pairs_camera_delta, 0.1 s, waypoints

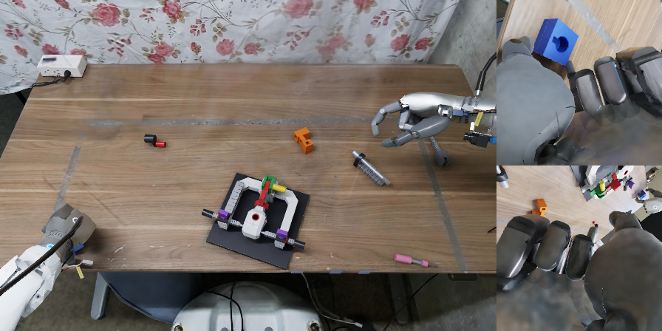R 280 -58 759, -66 64 39, 23 67 -71, 24, tips -50 -137 238, -48 -169 237, -18 -133 140, 0 -134 138, 15 -145 126. L -428 193 877, -59 40 70, 4 -85 52, 52, tips -68 133 221, -69 197 222, -27 150 121, -12 153 121, 8 162 108. Camera 866, 0 -55 -84

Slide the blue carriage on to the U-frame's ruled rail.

R: position x=+0 y=+0 z=-1 rotation rx=+0.1 ry=+0.1 rz=+0.3 grip=+3 thumb thumb_x=+0 thumb_y=-1 thumb_z=+0 index index_x=+0 index_y=+1 index_z=+0 little little_x=+0 little_y=+0 little_z=+0 | L: position x=-4 y=+4 z=+7 rotation rx=-0.1 ry=-0.1 rz=+0.2 grip=+2 thumb thumb_x=+0 thumb_y=+0 thumb_z=+0 index index_x=+0 index_y=+0 index_z=+0 middle middle_x=+0 middle_y=+0 middle_z=+0 ring ring_x=+0 ring_y=+0 ring_z=+0
